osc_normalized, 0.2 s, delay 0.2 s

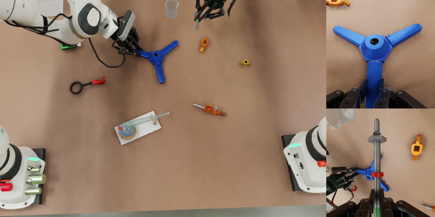R 510 -165 165, -31 58 -76, -49 -78 -40, 12. L 468 83 17, -23 -55 -81, -93 38 1, 26. Camera -185 -6 1067, 34 0 -94, -5 -100 -2

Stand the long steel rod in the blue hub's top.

[-0.059, 0.129, 0.043, 0.058, 0.144, -0.069, 0.99, 0.000, 0.000, 0.000, 0.000, 0.000, 0.000, 0.99]
